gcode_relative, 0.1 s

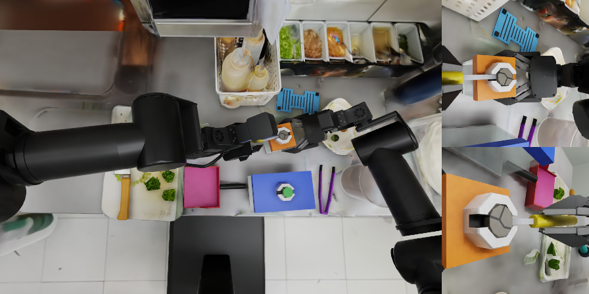R 412 -202 48, -19 80 -57, 97 23 0, 64. L 390 -106 131, 16 -64 -75, -97 -24 0, 16. Camera 293 -6 707, 14 -1 -99, 0 -100 1

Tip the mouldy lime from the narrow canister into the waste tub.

T1 G91 G1 X0.0 Y0.0 Z0.0 A0.0 B0.0 C0.0 S54.0
T2 G91 G1 X0.0 Y0.1 Z-1.6 A-1.5 B-0.5 C0.0 S0.0
